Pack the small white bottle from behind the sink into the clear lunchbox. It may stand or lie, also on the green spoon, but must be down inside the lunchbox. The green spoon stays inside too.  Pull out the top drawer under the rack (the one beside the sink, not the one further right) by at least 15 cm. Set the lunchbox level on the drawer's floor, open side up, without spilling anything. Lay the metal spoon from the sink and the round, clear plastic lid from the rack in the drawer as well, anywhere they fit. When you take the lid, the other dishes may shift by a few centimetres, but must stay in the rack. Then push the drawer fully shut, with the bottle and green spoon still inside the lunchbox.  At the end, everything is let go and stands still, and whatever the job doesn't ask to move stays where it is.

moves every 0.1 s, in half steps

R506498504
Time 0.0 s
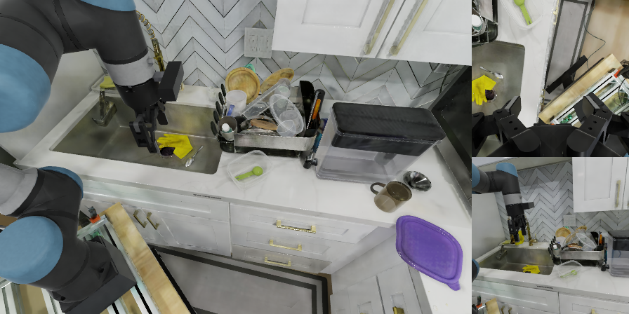C551 R454596341502600501498501400085

R519492515
R538482535498500498500
R558476558496500498500
R576474584494500496500
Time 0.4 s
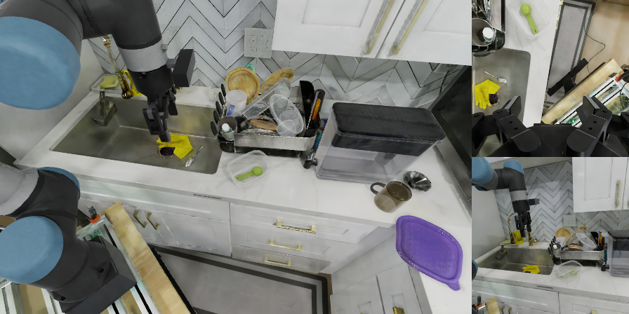C551 R461592348503600500498500400085

R588478611494500496500
R594486639494498494500
R596500668496498494500
R590518693497498492500
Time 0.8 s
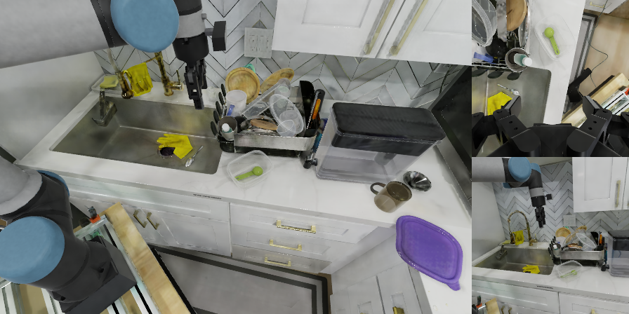C551 R477590370507600497498498400085

R576540718497500490500
R556560739497500490500
R533582751499500490500
R507602753499500490500
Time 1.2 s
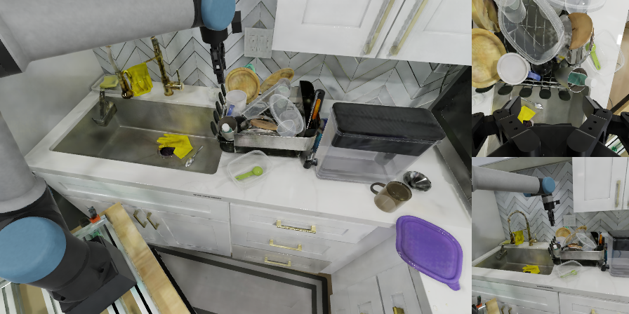C551 R489601418514599496498497400085

R480616747501500490500
R454628735501498490500
R436632714503498490500
R424630691503498490500
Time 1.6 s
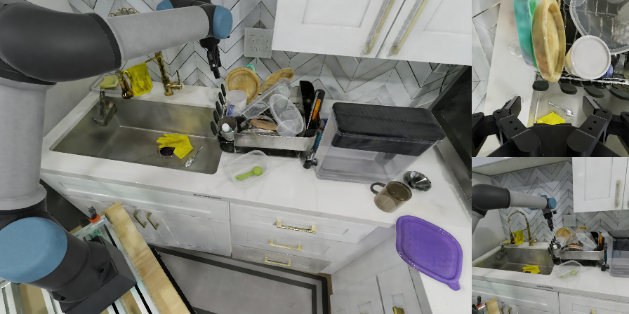C551 R481623460521598498499498400085

R420622659502500494500
R425606625502500494500
R439584588
R460554553
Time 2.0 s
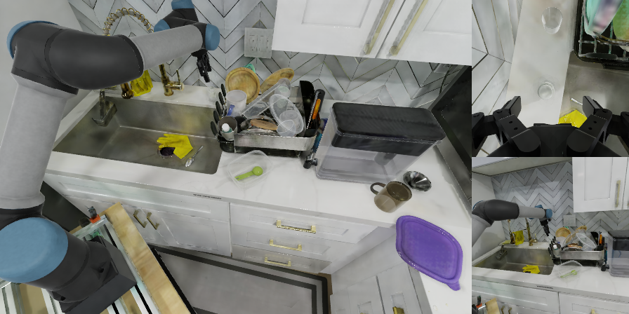C551 R469640482524597500498500400085

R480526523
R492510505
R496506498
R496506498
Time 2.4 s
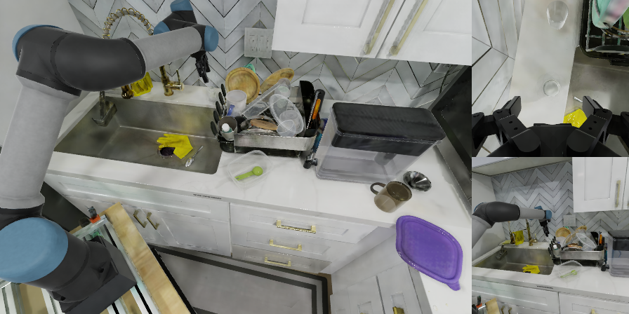C551 R468642484524597500498500400085

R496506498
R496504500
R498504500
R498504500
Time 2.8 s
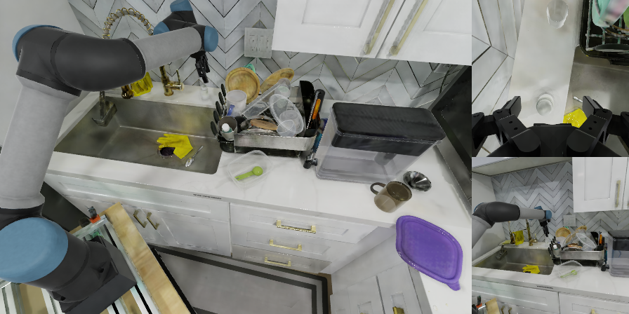C551 R468642484524597500498500400085

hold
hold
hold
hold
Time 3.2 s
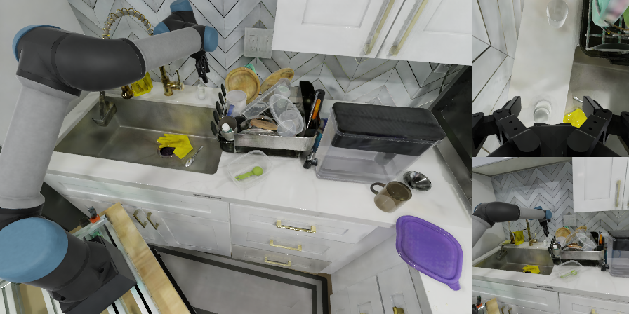C551 R468642484524597499498500400085

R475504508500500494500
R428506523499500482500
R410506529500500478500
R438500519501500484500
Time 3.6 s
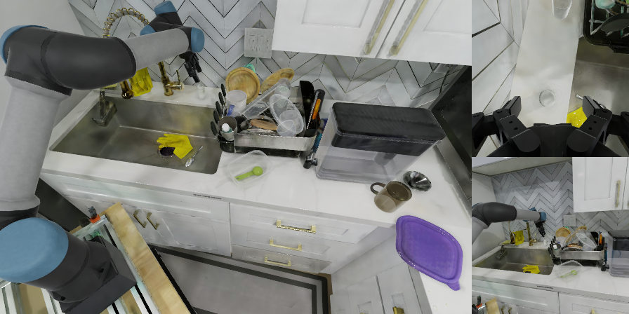C551 R457643487533594499499500400085

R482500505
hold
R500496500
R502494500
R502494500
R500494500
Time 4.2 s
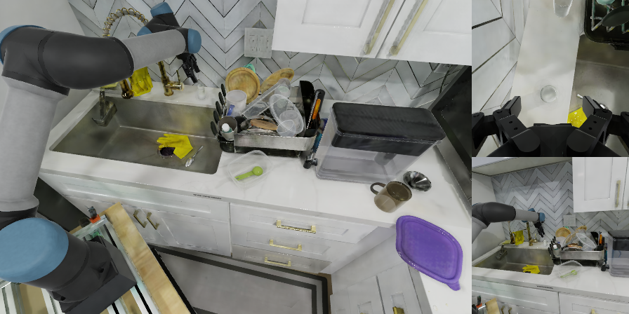C551 R455644488534594499498500400085

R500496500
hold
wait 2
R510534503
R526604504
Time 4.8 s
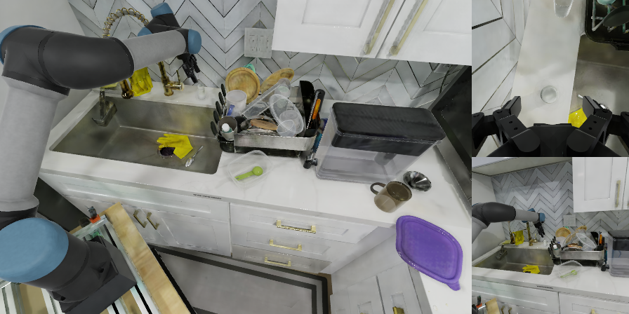C551 R456647488535594500499501400085

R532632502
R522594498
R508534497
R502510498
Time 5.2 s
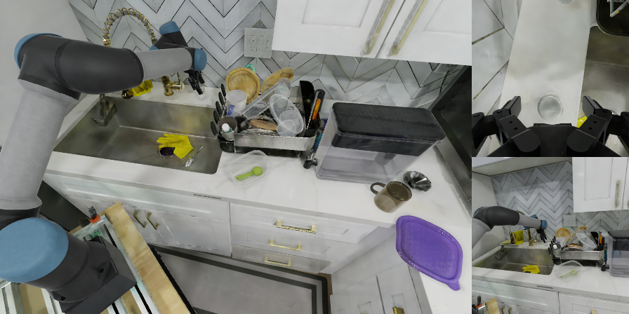C551 R459660488535594500499501400085

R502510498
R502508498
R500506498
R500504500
